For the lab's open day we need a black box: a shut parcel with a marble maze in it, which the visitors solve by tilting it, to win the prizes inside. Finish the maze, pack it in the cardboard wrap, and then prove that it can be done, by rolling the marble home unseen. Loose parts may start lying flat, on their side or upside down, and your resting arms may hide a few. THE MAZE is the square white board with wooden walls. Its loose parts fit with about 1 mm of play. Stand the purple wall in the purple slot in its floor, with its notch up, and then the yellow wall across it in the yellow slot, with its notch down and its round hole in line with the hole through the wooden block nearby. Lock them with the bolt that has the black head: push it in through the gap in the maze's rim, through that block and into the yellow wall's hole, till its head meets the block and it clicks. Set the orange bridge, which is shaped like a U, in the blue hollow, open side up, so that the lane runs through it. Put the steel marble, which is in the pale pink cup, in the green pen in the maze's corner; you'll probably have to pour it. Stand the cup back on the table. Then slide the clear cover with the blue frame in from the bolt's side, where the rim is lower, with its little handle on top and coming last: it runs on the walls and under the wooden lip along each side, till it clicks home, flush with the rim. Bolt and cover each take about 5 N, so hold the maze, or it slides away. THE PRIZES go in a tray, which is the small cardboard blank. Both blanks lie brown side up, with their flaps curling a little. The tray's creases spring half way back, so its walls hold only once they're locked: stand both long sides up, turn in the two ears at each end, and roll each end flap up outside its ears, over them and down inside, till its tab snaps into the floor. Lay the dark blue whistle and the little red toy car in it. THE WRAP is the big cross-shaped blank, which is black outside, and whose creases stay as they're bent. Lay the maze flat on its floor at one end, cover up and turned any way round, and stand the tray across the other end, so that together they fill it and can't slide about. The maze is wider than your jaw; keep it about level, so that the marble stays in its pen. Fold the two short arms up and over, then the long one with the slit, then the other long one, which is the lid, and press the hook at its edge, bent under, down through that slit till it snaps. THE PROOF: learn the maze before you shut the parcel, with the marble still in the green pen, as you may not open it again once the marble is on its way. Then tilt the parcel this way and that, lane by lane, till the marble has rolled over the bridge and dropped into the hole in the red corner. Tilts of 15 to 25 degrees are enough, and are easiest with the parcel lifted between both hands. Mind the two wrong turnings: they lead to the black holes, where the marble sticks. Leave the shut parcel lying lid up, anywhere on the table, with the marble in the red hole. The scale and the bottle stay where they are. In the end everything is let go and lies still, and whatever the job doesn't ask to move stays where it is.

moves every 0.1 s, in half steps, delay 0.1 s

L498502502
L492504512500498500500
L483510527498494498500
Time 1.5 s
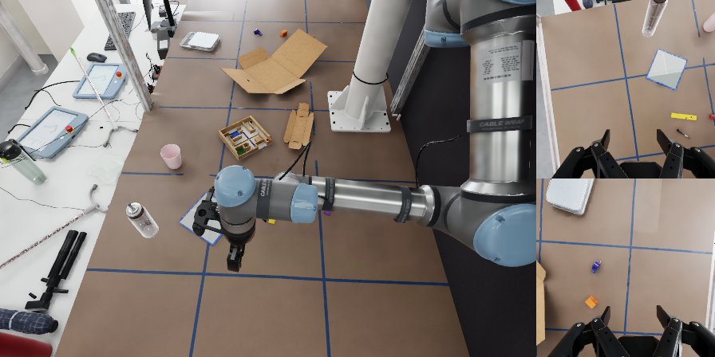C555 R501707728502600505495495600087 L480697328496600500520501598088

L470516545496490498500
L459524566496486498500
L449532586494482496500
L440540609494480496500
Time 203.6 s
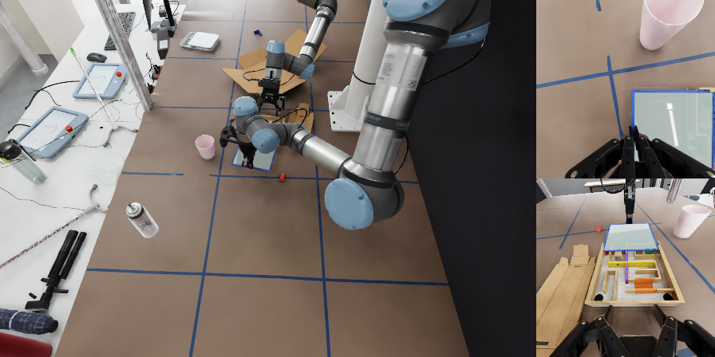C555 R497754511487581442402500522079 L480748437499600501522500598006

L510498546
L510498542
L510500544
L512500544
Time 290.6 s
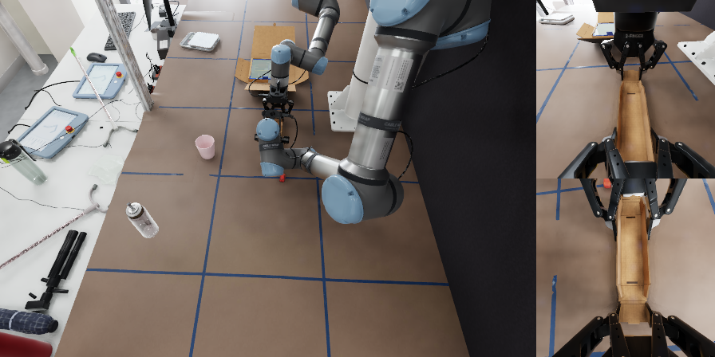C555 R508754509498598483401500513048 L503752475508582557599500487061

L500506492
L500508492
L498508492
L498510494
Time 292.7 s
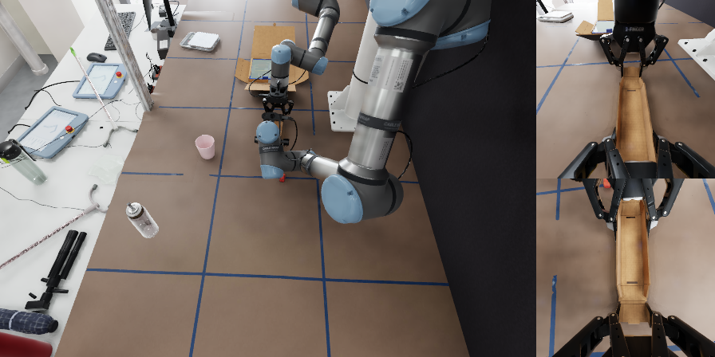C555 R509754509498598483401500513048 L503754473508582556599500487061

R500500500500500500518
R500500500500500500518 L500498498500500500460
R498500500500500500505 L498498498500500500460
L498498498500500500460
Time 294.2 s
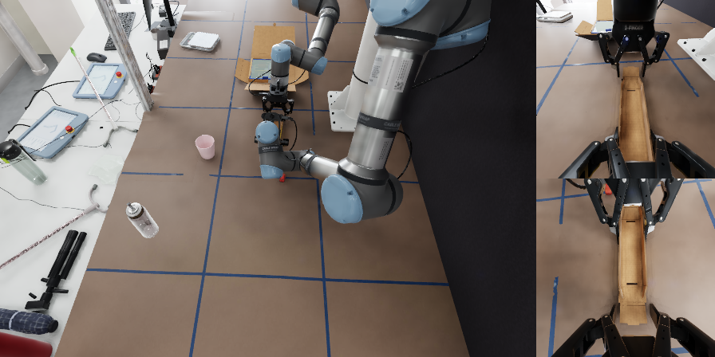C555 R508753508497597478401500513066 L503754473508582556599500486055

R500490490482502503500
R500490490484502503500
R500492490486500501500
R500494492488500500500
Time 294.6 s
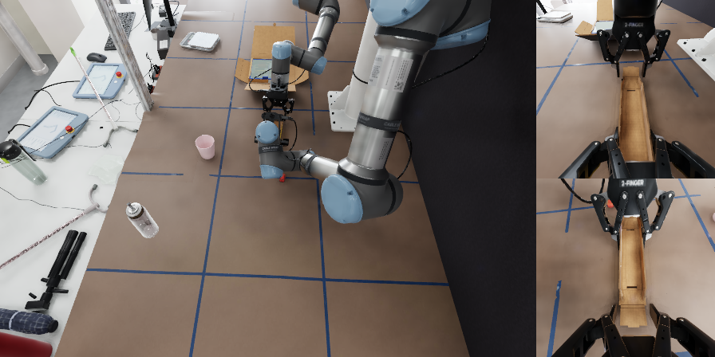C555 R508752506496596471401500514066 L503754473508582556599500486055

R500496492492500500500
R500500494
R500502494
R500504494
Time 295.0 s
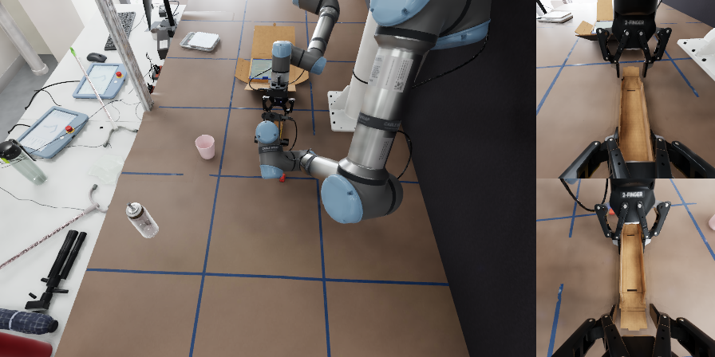C555 R508751505495594466401500513066 L503754473508582556599500486055

R500502494
R500500492
R502500494
R502502492
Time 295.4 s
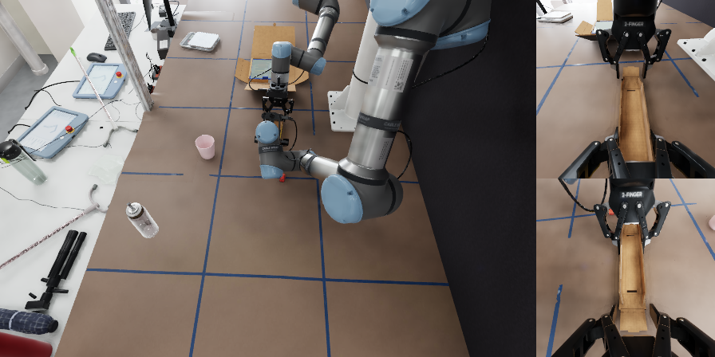C555 R508751504495594466401500514066 L503754473508582556599500486055

R502502492
R502502492
R502502492
R502502490
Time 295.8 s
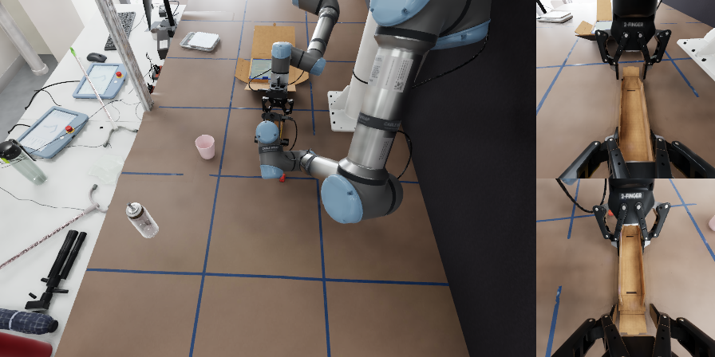C555 R507751504495594466401500514066 L503754473508582556599500486055

R502502490
R502502490
R504502492
R504502494
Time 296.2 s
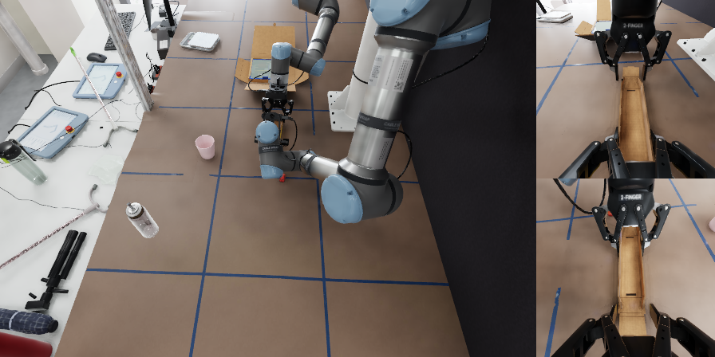C555 R507751503495594466401500514066 L503754473508582556599500486055

R504502496
R506502498
R504502498
R504500500
hold
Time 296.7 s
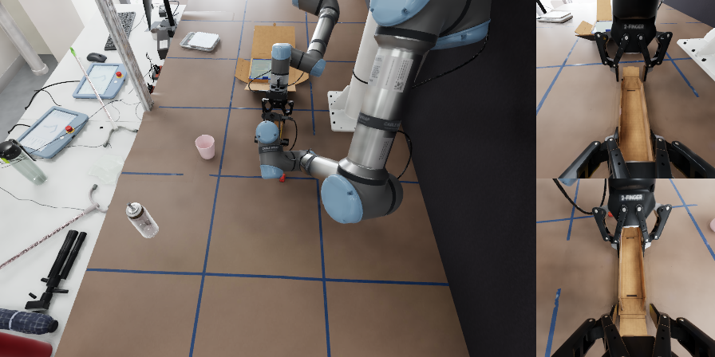C555 R507752502495594466401500514066 L503754473508582556599500486055

hold
hold
hold
R500500500500500500460
R500500502500500500460
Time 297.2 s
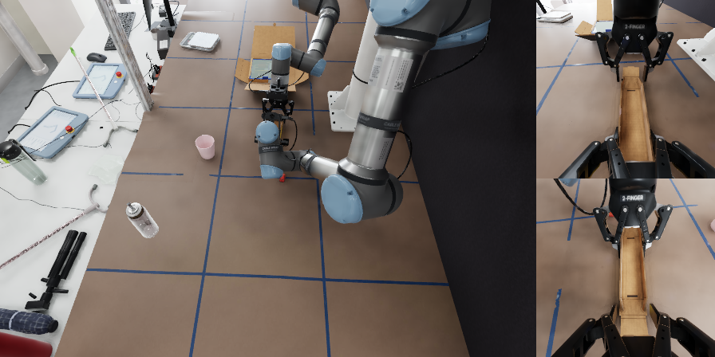C555 R508752502495594466401500514066 L503754473508582556599500486055

R500502502500500500460
hold
R498502502500500500465
R500500500500500500481
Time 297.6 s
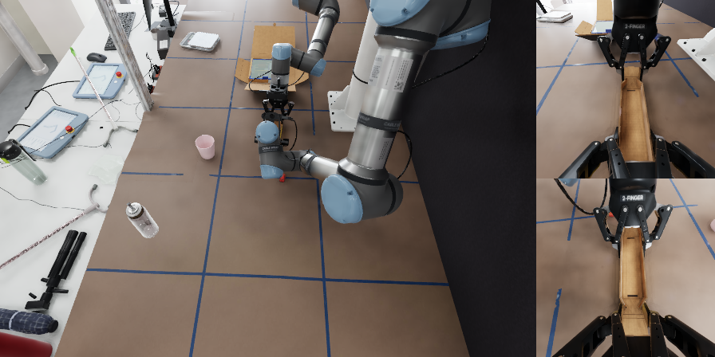C555 R508752502495594466401500514034 L503754473508582556599500486055

hold
hold
hold
hold
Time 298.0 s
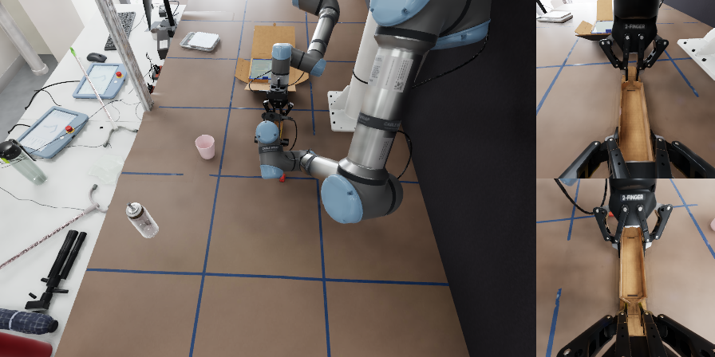C555 R508752502495594466401500514022 L503754473508582556599500486055

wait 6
R500490504
R502478508
R502468512
R503462518502502500500
R501458522
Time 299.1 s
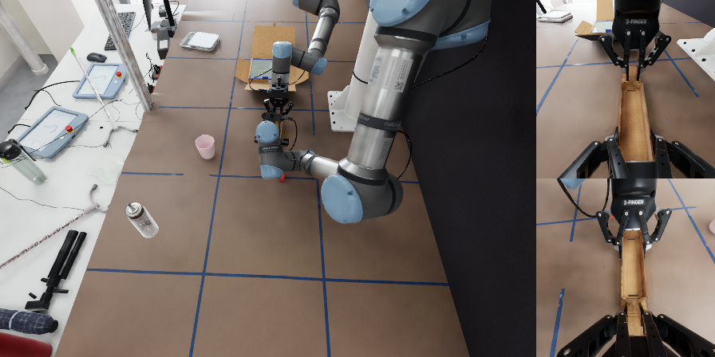C555 R508749502495594466401500514022 L503754473508582556599500486055

R501458522
R501468518
R501480514
R498488510
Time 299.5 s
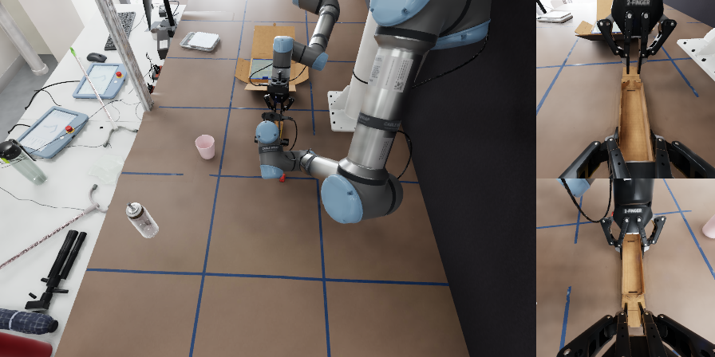C555 R509745504495594466401500514022 L503754473508582556599500486055

R498496506
R496498506
R496500504
R496500504
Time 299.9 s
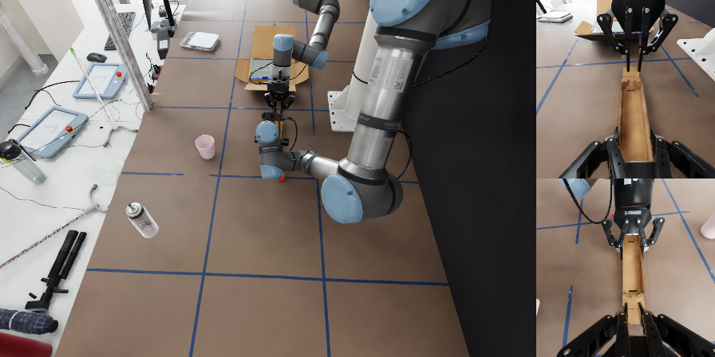C555 R509744505495594466401500514022 L503754473508582556599500486055

hold
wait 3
R502500500500502500500
R502500502500508498500
R502502504500516494500
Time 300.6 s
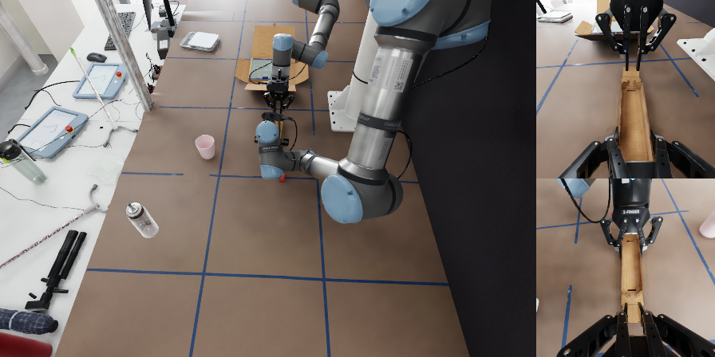C555 R508744505495594467401500515022 L503754473508582556599500486055

R502502508500524490500
R504504510501534486500
R505504514501544484500
R503504518503554482500
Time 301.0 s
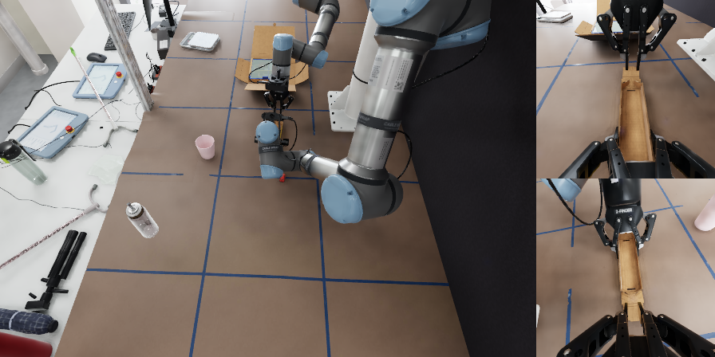C555 R509744506495594467403503524022 L503754473508582556599500486055

R503502522503562478500
R503504524503570476500
R505504526503576476500
R503504528503580474500
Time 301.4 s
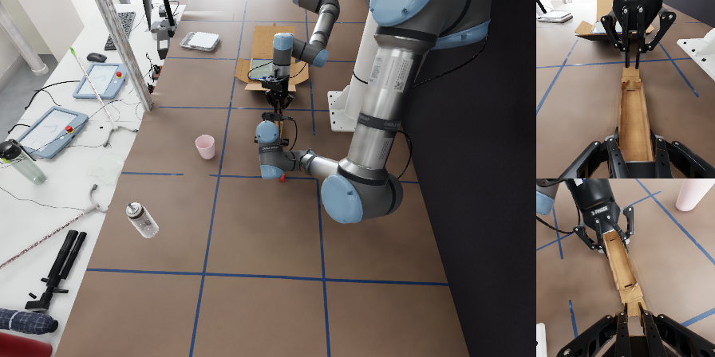C555 R509744509496595470412511547022 L503754473508582556599500486055

R503504530505584474500
R505504530505586474500
R503502530505588474500
R505502530505588476500
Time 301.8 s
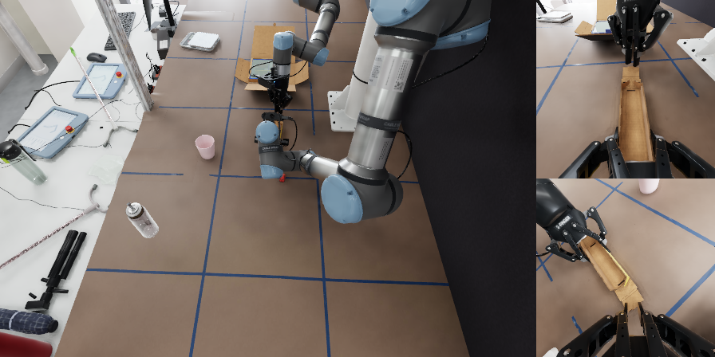C555 R510745512496596473435519574022 L503754473508582556599500486055

R503502530505588476500
R503502530503584478500
R503502528503580480500
R503502526503576482500
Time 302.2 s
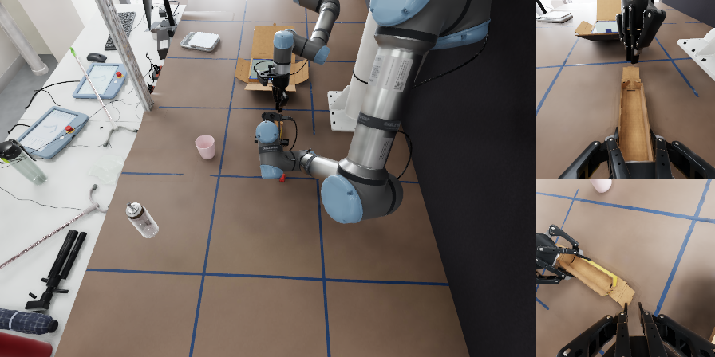C555 R510745516497597476468522592022 L503754473508582556599500486055

R503502524503570484500
R503502520503562486500
R503500518504552488500
R503500514502542490500
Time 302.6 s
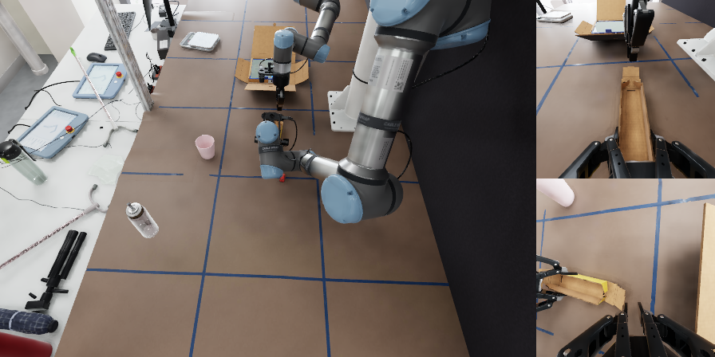C555 R511745519497598478498522598022 L503754473508582556599500486055

R500500510502530494500
R500500506502520496500
R500500504500510498500
hold
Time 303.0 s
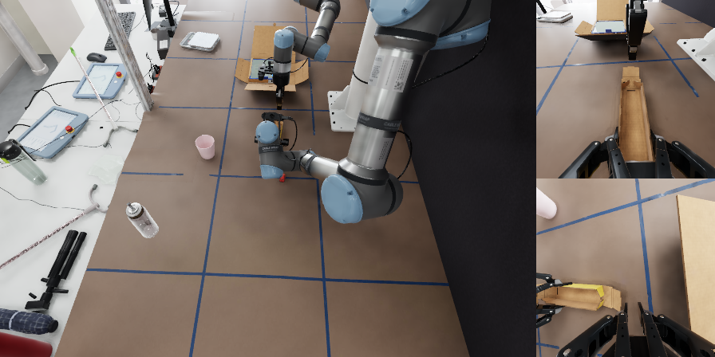C555 R511745520497598480513521597022 L503754473508582556599500486055

hold
hold
hold
R500510498502500500500
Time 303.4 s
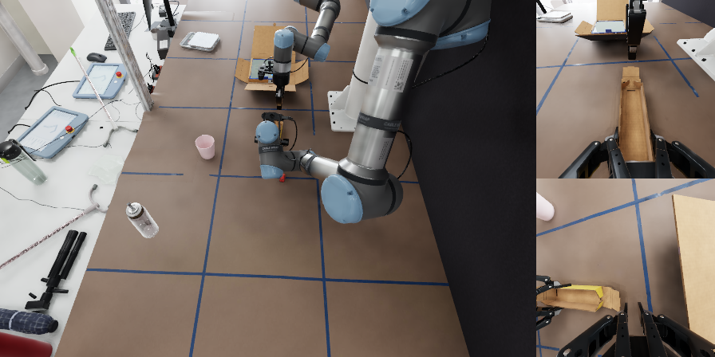C555 R511745520497598480514521597022 L503754473508582556599500486055

R500520498506500500500
R500532500508500498500
R500538498510500498500
R504540498510500498500
R504538498508500498500
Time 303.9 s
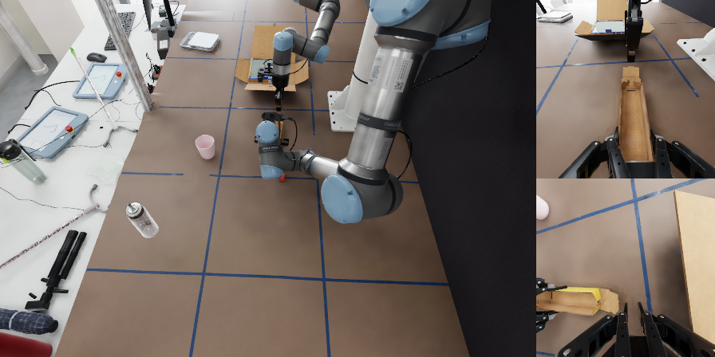C555 R510748521497598482515518597022 L503754473508582556599500486055

R504532496
R504526494
R504518488
R503512484
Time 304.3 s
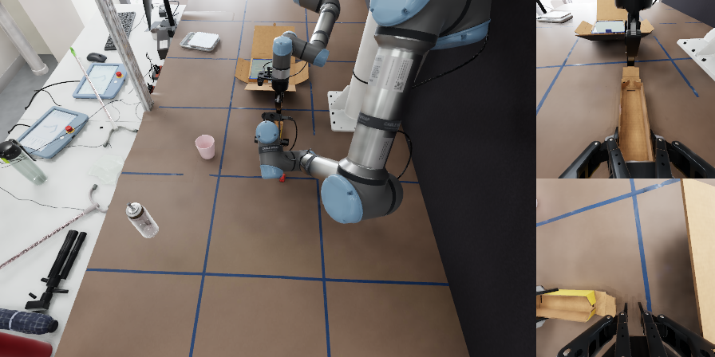C555 R510752521498599485515516598022 L503754473508582556599500486055

R501506480498498500500
R501502478494498500500
R501494476486498503500
R501490476478500503500
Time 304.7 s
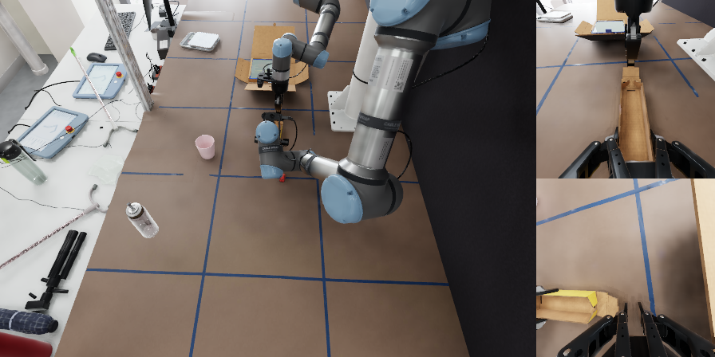C555 R510753519498599484515516597022 L503754473508582556599500486055

R501490474476500503500
R501494476478500503500
R499498474482500503500
R497502474486500503500
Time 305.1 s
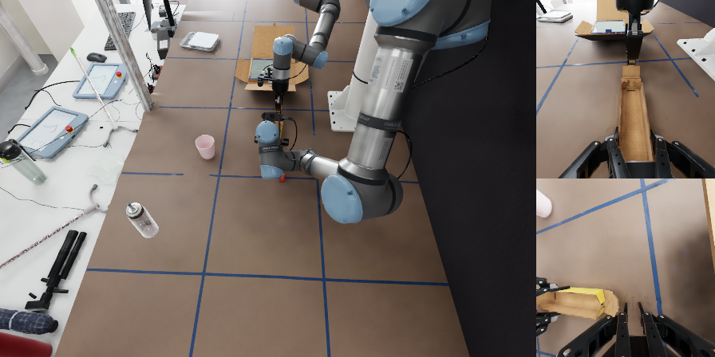C555 R510752516496597475515525596022 L503754473508582556599500486055

R497506470484500503500
R497506468482500503500
R496500462470500505500
R498496460458498506500
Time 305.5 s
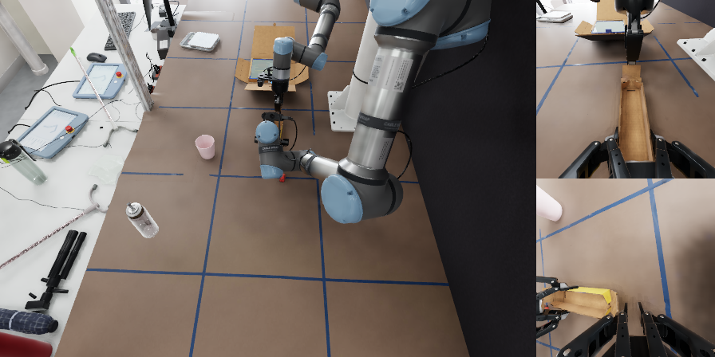C555 R509751512495595468514532593022 L503754473508582556599500486055

R498490462456498506500
R501486464456498506500
R501480468464500505500
R499478470472500503500
